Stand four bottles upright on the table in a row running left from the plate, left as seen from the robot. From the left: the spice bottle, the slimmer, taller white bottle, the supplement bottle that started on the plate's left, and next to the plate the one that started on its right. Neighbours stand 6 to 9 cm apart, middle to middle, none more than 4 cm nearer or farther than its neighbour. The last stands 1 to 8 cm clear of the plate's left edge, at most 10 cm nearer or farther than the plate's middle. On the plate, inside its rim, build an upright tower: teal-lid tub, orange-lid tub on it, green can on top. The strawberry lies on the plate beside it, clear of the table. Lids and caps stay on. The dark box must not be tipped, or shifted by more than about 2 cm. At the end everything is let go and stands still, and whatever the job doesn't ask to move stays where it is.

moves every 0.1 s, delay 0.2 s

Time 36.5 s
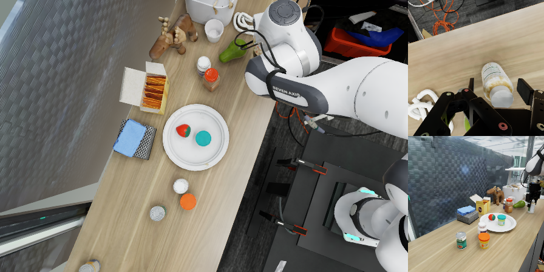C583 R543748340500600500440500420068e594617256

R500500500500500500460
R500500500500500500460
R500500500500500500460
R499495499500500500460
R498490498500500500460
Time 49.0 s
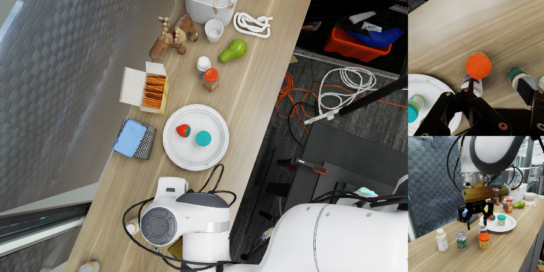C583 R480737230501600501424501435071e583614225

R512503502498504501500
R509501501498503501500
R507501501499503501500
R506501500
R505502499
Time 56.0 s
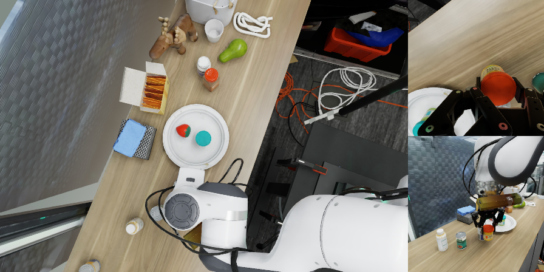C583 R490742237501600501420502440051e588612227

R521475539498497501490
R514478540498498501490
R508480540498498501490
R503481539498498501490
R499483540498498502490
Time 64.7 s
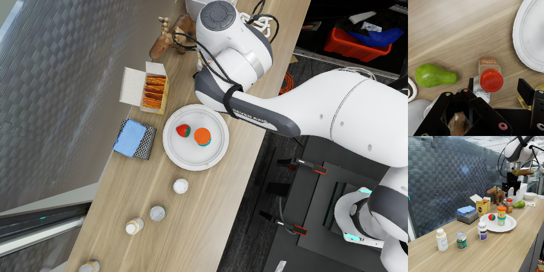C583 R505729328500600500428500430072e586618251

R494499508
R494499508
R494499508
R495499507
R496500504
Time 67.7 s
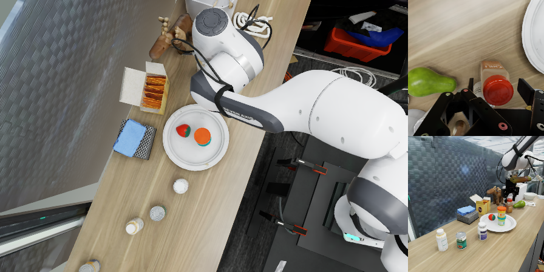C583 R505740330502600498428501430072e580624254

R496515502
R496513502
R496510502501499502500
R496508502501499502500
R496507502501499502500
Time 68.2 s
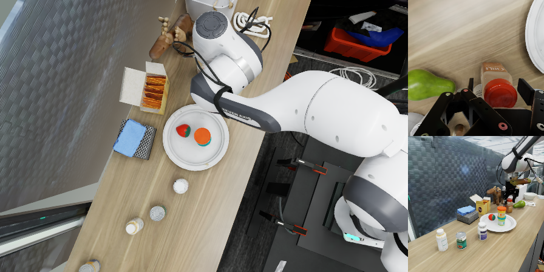C583 R505743330503600498428501430072e579625255

R496507502501499502500
R497507502
R498505502
R500503501
hold
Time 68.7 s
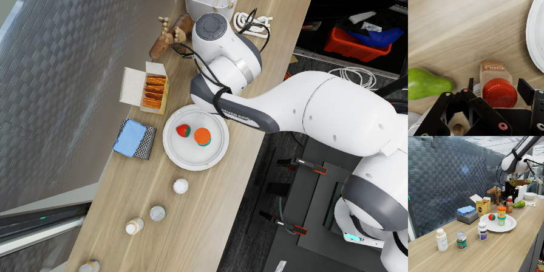C583 R504745330501600499429500430072e579625255

hold
hold
R501499499
R501499499
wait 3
R501498499
R501498499
R501498499500500501460
R501498499500500501460
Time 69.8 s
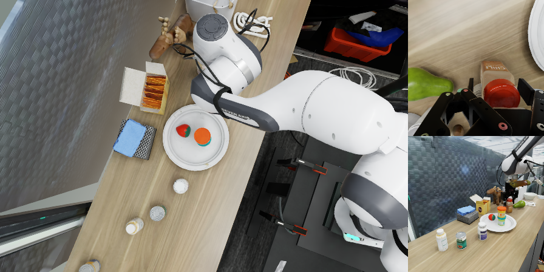C583 R504746330501600499429500430072e579626256

R501498499500500500460
R501499499500500500460
R500499500500500500460
R500500500500500500460
R499494499500500500460
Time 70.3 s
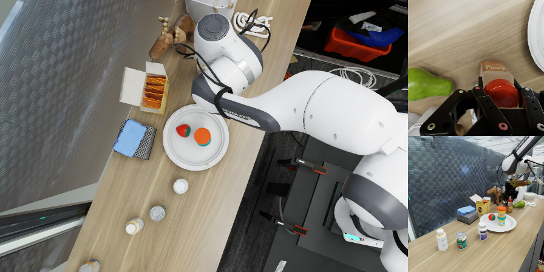C583 R504745330500600499429500430045e579625255

R497489497500500500460
R493482491500499500490
R489476485500498499490
R484473475500496499490
R481473467500495498490
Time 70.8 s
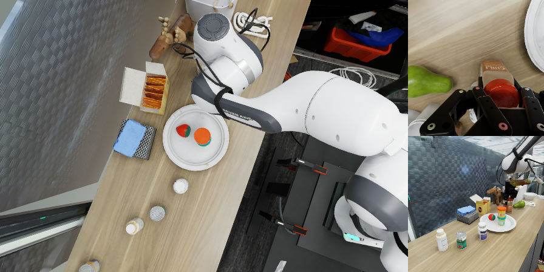C583 R503743329499600500429499429045e580624254

R481476466500494497490
R482479465500494496490
R482482465501494495490
R481483466501494495490
R479485465501493495490
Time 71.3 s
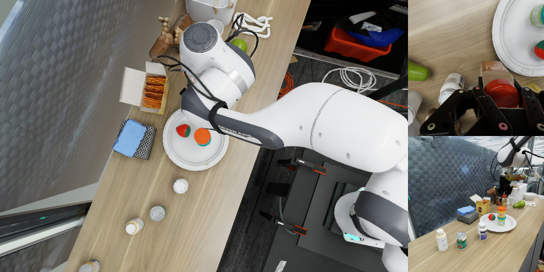C583 R493734318496600499436497423045e581621250

R478485465501493496490
R477485467501492496490
R476486467502492496490
R476487467502492496490
R475488467502491495490
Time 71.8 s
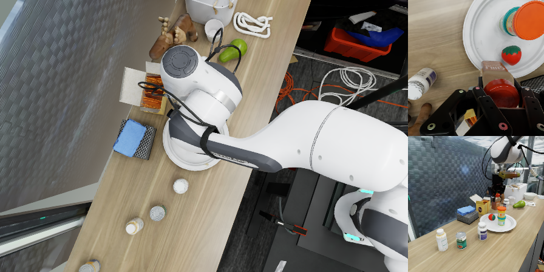C583 R483730303496600498445496416045e580620245

R475490467502491495490
R475492467502491496490
R474494468502490496490
R473498469502490496490
R472500469503489496490
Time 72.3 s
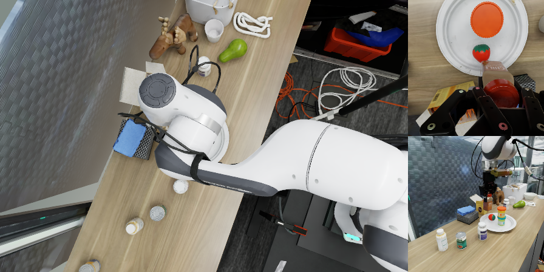C583 R474726287497600498457496410045e579620242

R470502470503489496490
R469504470503488496490
R467504470502488496490
R467504471502488496490
R466504472502488496490
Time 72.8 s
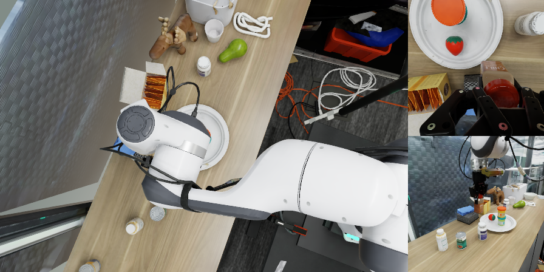C583 R464725272496600498470497405045e575621238

R465505472503488496490
R465505472503488496490
R464505471503488496490
R464505470503488496490
R464505471503488496490
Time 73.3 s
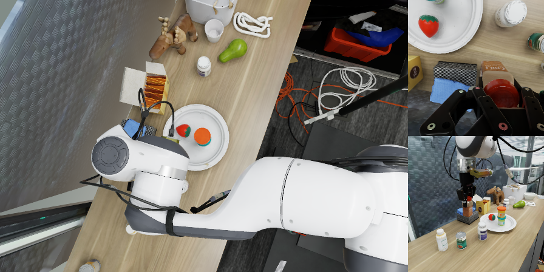C583 R454725257497600497485497401045e569626236

R464506471503488497490
R464506470503488497490
R465507470503488497490
R466507469504489497490
R467508468504489497490
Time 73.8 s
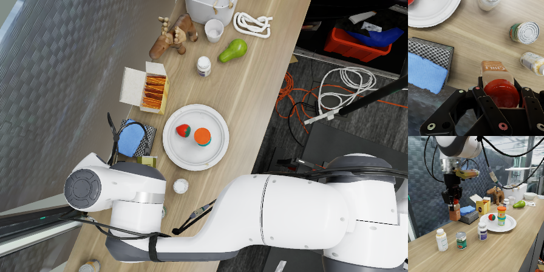C583 R443725242497600497501497400045e562633233

R468508468504489497490
R469509467503490497490
R471510466503490497490
R473512466504490498490
R479515464504491498490
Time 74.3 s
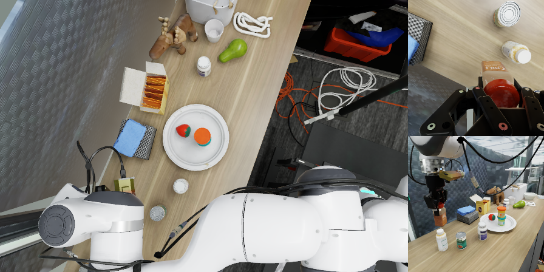C583 R433725226499600497516497401045e554643228

R485517463504491498490
R490517462504492498490
R501520465504492499490
R509522469504493499490
R515522474504493499490
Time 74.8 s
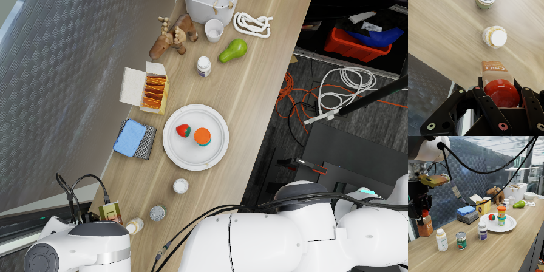C583 R428728209499600497529497404045e548654221

R514518485504495499490
R518516492504496499490
R518513497504497499490
R519512499505497500490
R518511500505497500490
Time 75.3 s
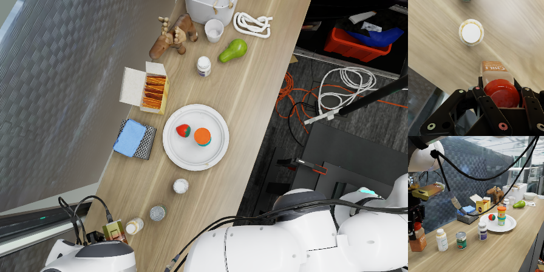C583 R430735198500600496536496407045e549653218

R517510501505498500490
R514510503504498499490
R512510505504499499490
R509511506504500500490
R508511506504500500490
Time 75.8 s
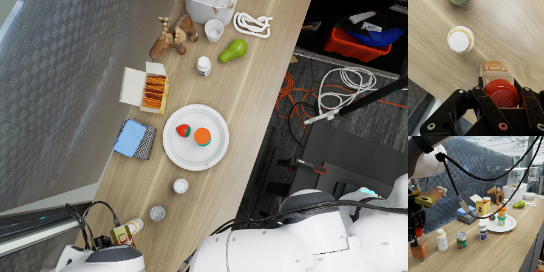C583 R435738195500600497539497408045e551648218

R507510506504500500490
R505507507504500500490
R503505507504500500490
R502503508504501500490
R502502508504501500490
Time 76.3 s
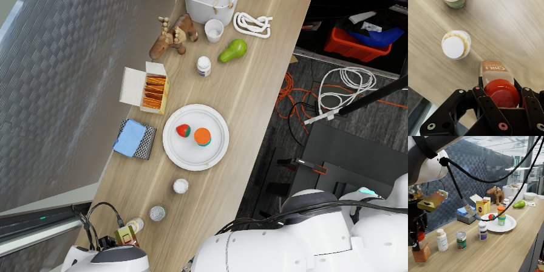C583 R437741194501600497539497408045e552647218

R502502508504501501490
R502502508504501500490
R502502507503501500490
R501502505
R501501504
R500500502
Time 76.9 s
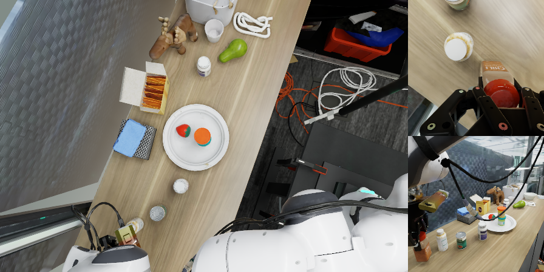C583 R437742195501600499540499408045e552646218

hold
hold
hold
hold
hold
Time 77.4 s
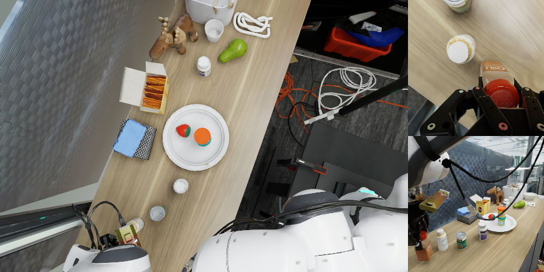C583 R437742196501600500539500408045e552646218

R500504499
R500507499
R499509499
R499508499
R498509499
R498511499
R497510499
R497508499
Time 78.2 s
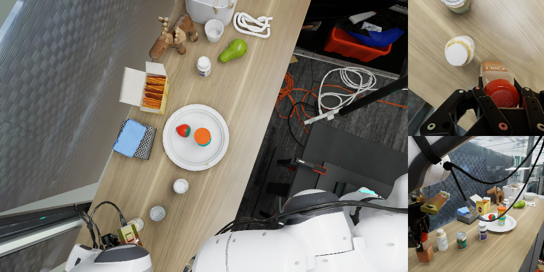C583 R438743196501600500539500408045e552646218

R496506499
R496505499
R496505498
R496505498
R496505498
R496504499
R496502500
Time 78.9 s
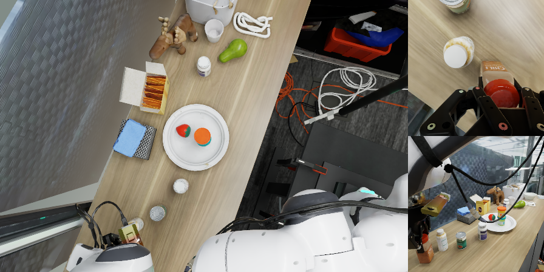C583 R438745196501600500539500408045e552646218

R496500500
R496500500
R497500500
hold
hold
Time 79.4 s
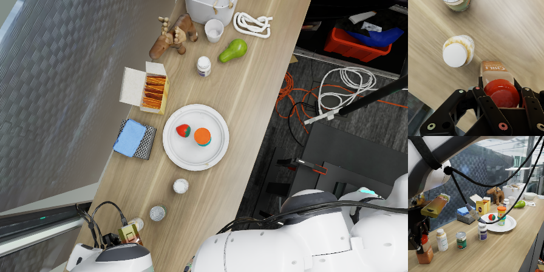C583 R438745196500600500539500408045e551647218

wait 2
R502501500
R502501500
R502500500
R502500500
R502500500
R502500500500500500528
R502500500500500500528
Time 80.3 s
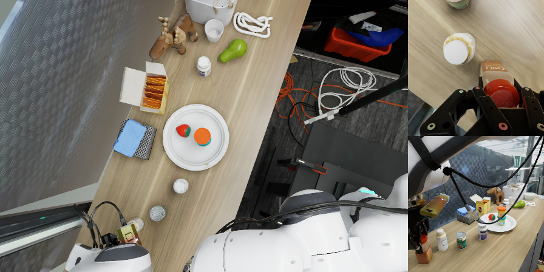C583 R437746196500600500539500408045e551648218

R502500500500500500528
R502500500500500500520
R502493500500500500511
R502487501
R503475501
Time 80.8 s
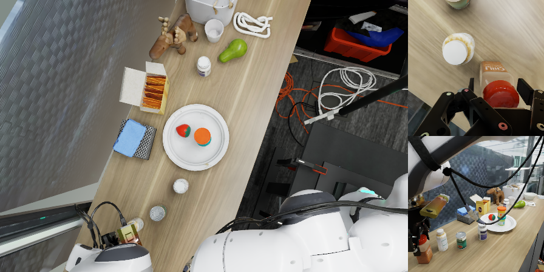C583 R437746196500600500539500408071e551648218

R505464501
R511454503
R517449505
R527460513
R538473521
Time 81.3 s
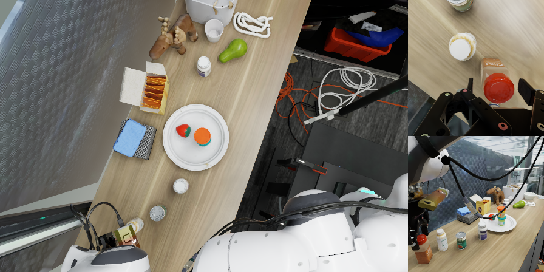C583 R437738197499600501539501408073e553645218

R545490531
R547500536
R544504537
R543505536497499501500
R540505532497498501500
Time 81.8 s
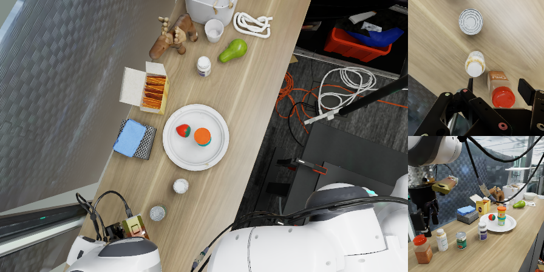C583 R446731206501600503538502407073e560634221

R537505527496498502500
R531504521496499502500
R526505515496499502500
R521505511497499503500
R516505507497499503500
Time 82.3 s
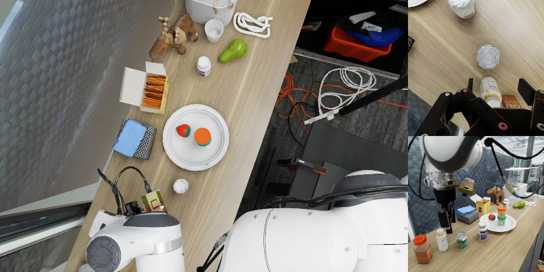C583 R456735219503600503538501407073e566627226

R514505505497499503500
R511503504497499503500
R509503503497499503500
R507503502497499503500
R506503501497499503500
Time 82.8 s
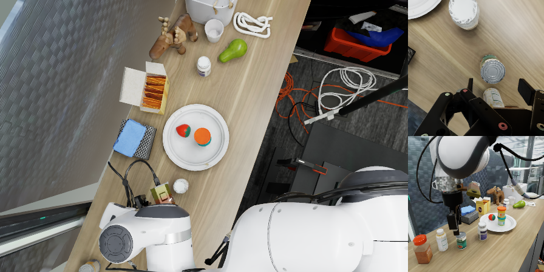C583 R460739223503600503538501407073e568625227

R506504500497499503500
R505502499497499503500
R504500499497499503500
R503498499497499503500
R502496499497499503500
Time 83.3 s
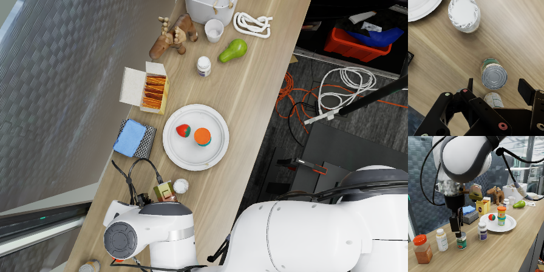C583 R461741224503600502538501407073e568625228

R503496499497499502500
R503496499
R503497498
R502498498
R501500497
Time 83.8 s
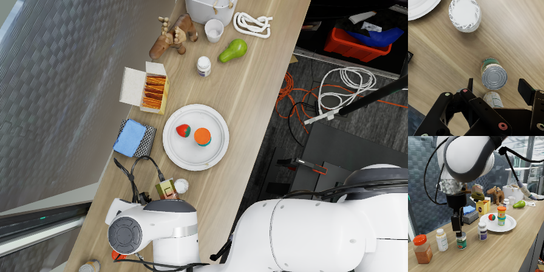C583 R462741224501600500539500408073e570624228

R499501498
R498501499
R498501500
R498501500
R498501500
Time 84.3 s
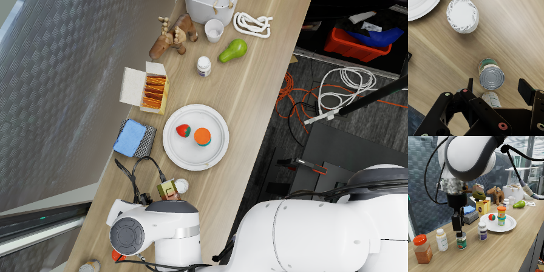C583 R463740223501600500539499408073e570623228

R498501500
R498501500
R498501500
R498501500
R498510500
R497517500
R497518500
R497520501
R497518501
R497516502
R498514502
R498511502
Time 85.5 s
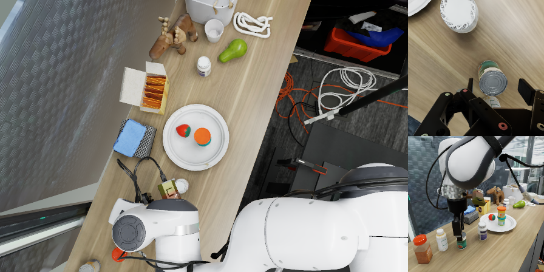C583 R462746223501600499539498408073e568625229

R498510503
R498510503
R498511503
R499510503
R499508504
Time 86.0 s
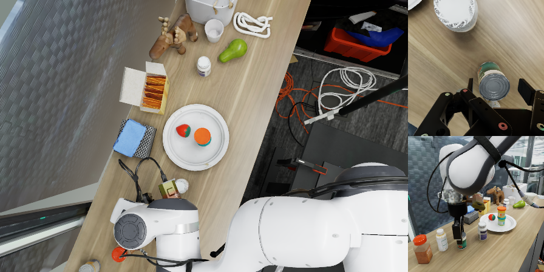C583 R462749223501600498539498408073e567627229

R499506504
R499503504
R499502504
R499502504
R499502504
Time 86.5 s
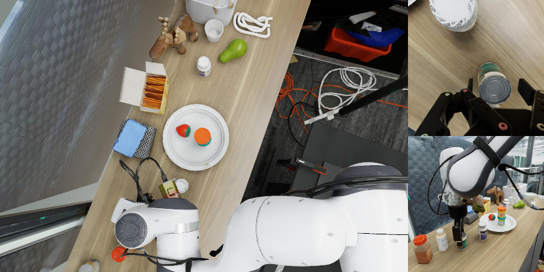C583 R462751222501600498539498408073e566628229

R499502504
R499502504
R499502502
R500501501
hold
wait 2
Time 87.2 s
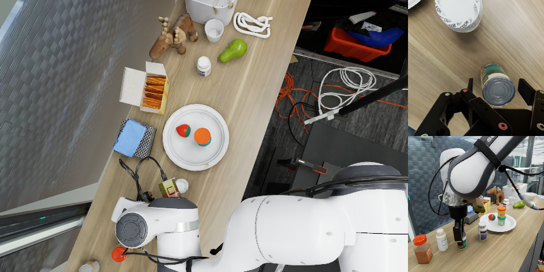C583 R462752224501600499539499408073e566628229

hold
hold
hold
hold
R500499500501500500460
R500499500501500500460
